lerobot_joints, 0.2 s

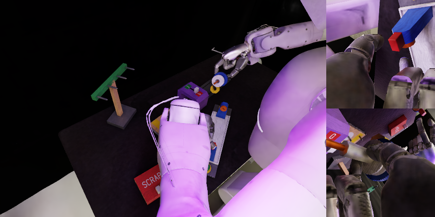R joints 84 -64 -8 107 -82 8 5, 396 -81 181, -21 57 -80, -96 -28 5, 14, tips -52 -85 193, -48 -103 193, -28 -77 100, -9 -79 93, 10 -87 83. L joints 24 -75 47 124 -122 33 26, 226 179 132, -41 -8 -91, 71 -66 -26, 37, tips -52 74 198, -51 120 198, -23 75 103, -3 77 97, 16 85 87. Camera 59 525 703, 52 -42 -75, -63 -78 -1
{"right_j1.pos": 84.2, "right_j2.pos": -63.8, "right_j3.pos": -8.1, "right_j4.pos": 107.0, "right_j5.pos": -82.0, "right_j6.pos": 8.4, "right_j7.pos": 4.8, "right_grip.pos": 15, "right_thumb_x.pos": -52.2, "right_thumb_y.pos": -84.5, "right_thumb_z.pos": 192.7, "right_index_x.pos": -47.6, "right_index_y.pos": -102.9, "right_index_z.pos": 193.1, "right_middle_x.pos": -27.7, "right_middle_y.pos": -76.6, "right_middle_z.pos": 99.7, "right_ring_x.pos": -8.9, "right_ring_y.pos": -79.3, "right_ring_z.pos": 93.3, "right_little_x.pos": 9.6, "right_little_y.pos": -86.8, "right_little_z.pos": 82.9, "left_j1.pos": 24.2, "left_j2.pos": -74.7, "left_j3.pos": 47.2, "left_j4.pos": 123.9, "left_j5.pos": -121.7, "left_j6.pos": 32.8, "left_j7.pos": 26.4, "left_grip.pos": 39, "left_thumb_x.pos": -51.6, "left_thumb_y.pos": 73.6, "left_thumb_z.pos": 197.5, "left_index_x.pos": -50.7, "left_index_y.pos": 120.2, "left_index_z.pos": 198.4, "left_middle_x.pos": -22.6, "left_middle_y.pos": 75.3, "left_middle_z.pos": 102.8, "left_ring_x.pos": -2.9, "left_ring_y.pos": 77.3, "left_ring_z.pos": 97.1, "left_little_x.pos": 15.7, "left_little_y.pos": 84.7, "left_little_z.pos": 87.3}

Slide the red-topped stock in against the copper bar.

{"right_j1.pos": 74.9, "right_j2.pos": -57.5, "right_j3.pos": -0.7, "right_j4.pos": 111.4, "right_j5.pos": -89.2, "right_j6.pos": 17.0, "right_j7.pos": -3.7, "right_grip.pos": 0, "right_thumb_x.pos": -52.2, "right_thumb_y.pos": -84.0, "right_thumb_z.pos": 193.1, "right_index_x.pos": -47.5, "right_index_y.pos": -102.7, "right_index_z.pos": 193.0, "right_middle_x.pos": -27.7, "right_middle_y.pos": -76.6, "right_middle_z.pos": 99.7, "right_ring_x.pos": -8.9, "right_ring_y.pos": -79.3, "right_ring_z.pos": 93.3, "right_little_x.pos": 9.5, "right_little_y.pos": -86.9, "right_little_z.pos": 82.8, "left_j1.pos": 24.2, "left_j2.pos": -74.7, "left_j3.pos": 47.2, "left_j4.pos": 123.9, "left_j5.pos": -121.6, "left_j6.pos": 32.8, "left_j7.pos": 26.4, "left_grip.pos": 40, "left_thumb_x.pos": -51.5, "left_thumb_y.pos": 73.6, "left_thumb_z.pos": 197.5, "left_index_x.pos": -50.7, "left_index_y.pos": 120.3, "left_index_z.pos": 198.4, "left_middle_x.pos": -22.6, "left_middle_y.pos": 75.3, "left_middle_z.pos": 102.8, "left_ring_x.pos": -2.9, "left_ring_y.pos": 77.3, "left_ring_z.pos": 97.1, "left_little_x.pos": 15.6, "left_little_y.pos": 84.8, "left_little_z.pos": 87.2}
